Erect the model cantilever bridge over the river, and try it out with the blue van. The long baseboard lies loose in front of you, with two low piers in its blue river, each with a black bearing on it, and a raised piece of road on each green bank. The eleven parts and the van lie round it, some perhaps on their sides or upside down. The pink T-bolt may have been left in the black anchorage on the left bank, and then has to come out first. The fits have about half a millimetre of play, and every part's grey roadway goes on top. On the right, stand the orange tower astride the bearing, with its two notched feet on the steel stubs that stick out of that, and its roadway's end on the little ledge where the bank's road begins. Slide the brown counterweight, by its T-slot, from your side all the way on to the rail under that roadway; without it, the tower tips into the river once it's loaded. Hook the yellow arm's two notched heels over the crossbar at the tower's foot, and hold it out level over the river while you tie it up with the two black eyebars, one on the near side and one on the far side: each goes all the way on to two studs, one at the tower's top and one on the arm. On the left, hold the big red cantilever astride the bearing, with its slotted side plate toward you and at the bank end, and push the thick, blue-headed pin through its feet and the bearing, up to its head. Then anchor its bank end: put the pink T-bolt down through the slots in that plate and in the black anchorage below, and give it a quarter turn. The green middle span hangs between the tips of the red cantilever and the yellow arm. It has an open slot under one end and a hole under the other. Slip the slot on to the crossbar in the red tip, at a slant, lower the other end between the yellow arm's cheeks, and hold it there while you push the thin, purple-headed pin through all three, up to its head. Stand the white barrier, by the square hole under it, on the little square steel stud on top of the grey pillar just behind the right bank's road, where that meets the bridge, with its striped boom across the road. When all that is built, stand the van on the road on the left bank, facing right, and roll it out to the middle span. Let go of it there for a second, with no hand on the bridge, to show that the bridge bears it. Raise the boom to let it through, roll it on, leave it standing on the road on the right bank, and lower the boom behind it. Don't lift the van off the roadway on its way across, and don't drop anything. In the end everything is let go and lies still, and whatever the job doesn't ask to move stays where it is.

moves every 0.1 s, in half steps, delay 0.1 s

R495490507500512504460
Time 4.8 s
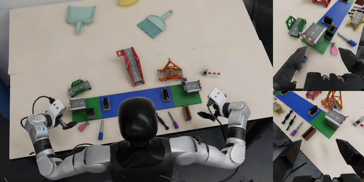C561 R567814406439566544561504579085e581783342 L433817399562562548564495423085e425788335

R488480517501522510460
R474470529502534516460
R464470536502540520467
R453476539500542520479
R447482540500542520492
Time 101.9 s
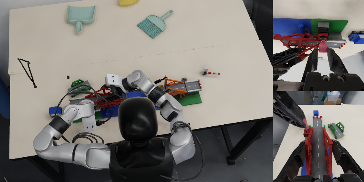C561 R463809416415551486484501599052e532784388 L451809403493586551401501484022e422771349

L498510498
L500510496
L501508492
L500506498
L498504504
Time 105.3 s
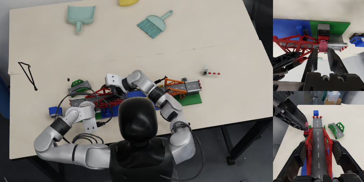C561 R463809416415551486484501599052e532784388 L450813404492584553402502482022e422773348

L502508496511502505490
L502508496513502506490
L502508496513500506490
L502508498514500504490
L500508500508500503490
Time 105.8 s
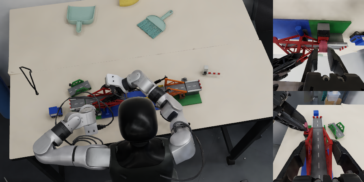C561 R463809416415551486484501599052e532784388 L451813403490579561401500483022e422773346

L500508500
L502508498
L500508498
L502508500
L500508500
L500508498
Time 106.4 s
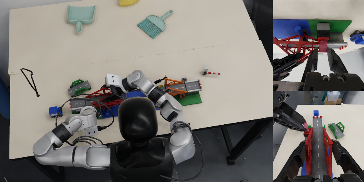C561 R463809416415551486484501599052e532784388 L451813403489577563401499484022e422774345

L500506500
L500508500
L500508498
L500508498
L500508498
L500508498
L500506498498496498506
L502502500496490498500
L500502500494482497500
L500504498493478495500
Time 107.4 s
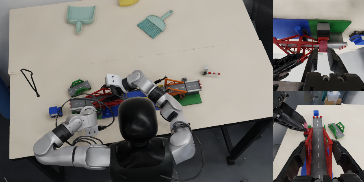C561 R463809416415551486484501599052e532784388 L451813403487577562402498481022e422775346

L500504498491474495500
L502504498487472494500
L502504496483470492500
L502504496481470490500e508494533
L502504496479470488500e508484531
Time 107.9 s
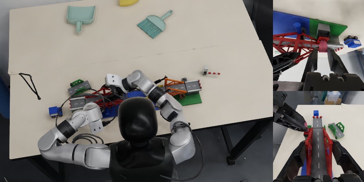C561 R463809416415551486484501599052e532784388 L451813403478582552407499463022e424778352

L503504494478468485500
L504504496478466485500
L504504496478466485500
L504504496478468483500
L504502496480468482500
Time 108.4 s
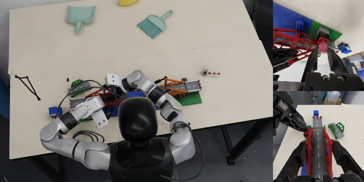C561 R463809416415551486484501599052e532784388 L451813403476591534417498444022e426774358

L504502498482468482500
L504502498484468484500
L504500498488468484500
L504500500489468487500
L504500500493470491500
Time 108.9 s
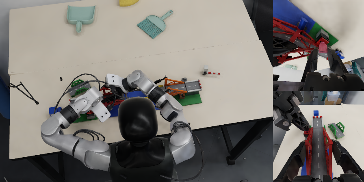C561 R463809416415551486484501599052e532784388 L451813403480596519431500428022e427770361

L504500500495472493500
L504500500496482496500
L504500500498490498500
hold
hold
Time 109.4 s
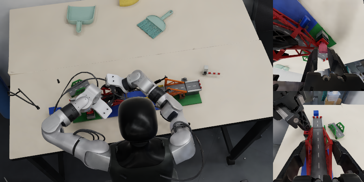C561 R463809416415551486484501599052e532784388 L452813403481597513441500419022e427768363

hold
hold
hold
hold
hold
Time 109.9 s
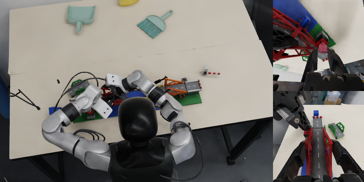C561 R463809416415551486484501599052e532784388 L452813402481597513442500419022e428768363

R500500500500500500516
R500500500500500500516
R500502500500498498512
hold
R500506498
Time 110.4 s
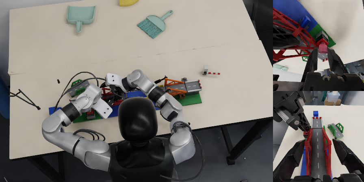C561 R462808416415550486484500599067e532784388 L452813402481597513442499419022e428768363

R498506496
R498504496
R500504498
hold
R514494502
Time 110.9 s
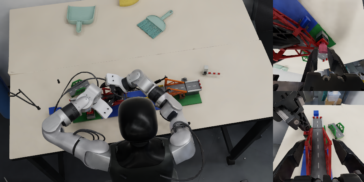C561 R462808416415551485483501599067e532784388 L452813402481597513442499419022e428768363

R526486505
R539476507
R545470507 Le500480502
R559474497495506509500 Le500474502
R566478486490510519500
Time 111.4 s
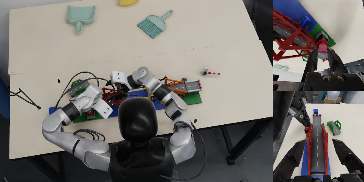C561 R470806417416552486484500599067e538784388 L452813402481597513441499419022e428768363

R571484480492522519500 L500502498500492500500
R567484482494530517500 L502500498502488502500
R569488482496540514462 L502500498502480502500
R573492482497546512462 L502500500500476502500e509478513
R583496481499552510475 L502500502500470500500e512474518
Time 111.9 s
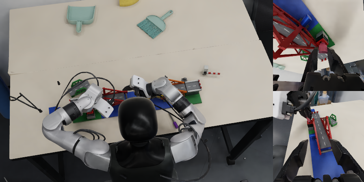C561 R486807413410544502505506600044e555793377 L452813402479597512449499414022e428766364

R591500480499556508494 L500500500498468500500
R597504479502558504500 L500500500500464500500
R599506479502556502500 L500500502500466500500
R601512478502554498500 L500498502500464500500
R604516476502552498500 L500498504500466502500e518478518
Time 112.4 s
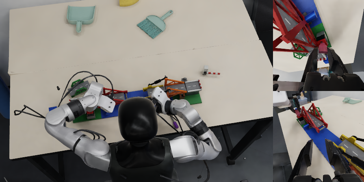C561 R507811408418542538546510588029e567800354 L452813403478597506472500404022e431764368

R604522472505550495500 L500498504502466502500e518474520
R606526470505550493500 L498500502500466502500
R611536463503550488500e499464373 L498498504500466500500
R616542455502552484500e484456375 L498498504500468502500
R599538443502546484500 L498498504502470502500
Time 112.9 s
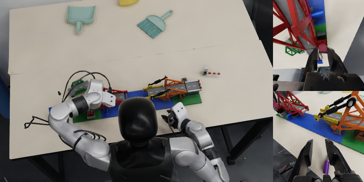C561 R530820399440547565576509564029e569797327 L453813403477597500497499400022e434762371

R582532437500542482500 L498498504502472502500e518476514
R552520436498530484500 L498498504502476502500e517472512
R527508439498522486500 L498498502500480502500
R509500461499510492500 L498498502500488502500
R499502478 L498498502
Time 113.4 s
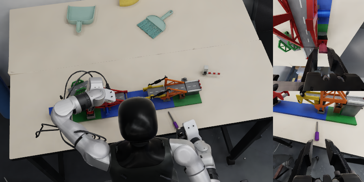C561 R543825387464552577591502541029e562788308 L453813404478597496516499401022e437759374

R497502490 L498498502
R499504488 L498498502
R499504488 L498498502
R499506488 L498498502
R499504490 L498498502
